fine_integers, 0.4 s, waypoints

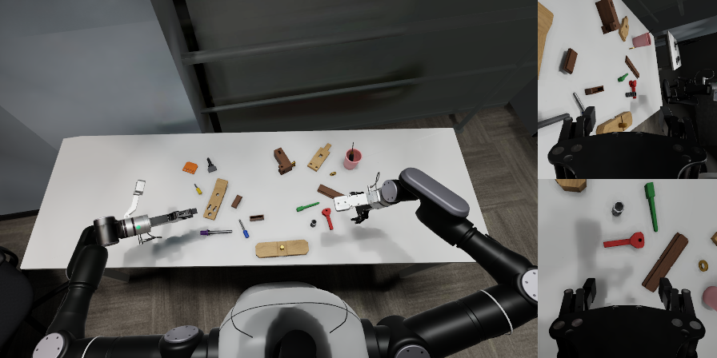R 394 -250 189, 16 27 -95, 98 6 18, 65. L 400 295 204, 31 -88 -36, -14 -41 90, 65. Camera 59 29 1159, 43 0 -90, -5 -100 -2
39373,-25037,18919,-20579,-22360,-4748,6521,39962,29513,20422,19566,660,4080,6528

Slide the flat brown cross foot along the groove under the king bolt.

40736,-28581,20540,-20657,-22597,-5256,6620,39960,29510,20431,19585,666,4082,6617
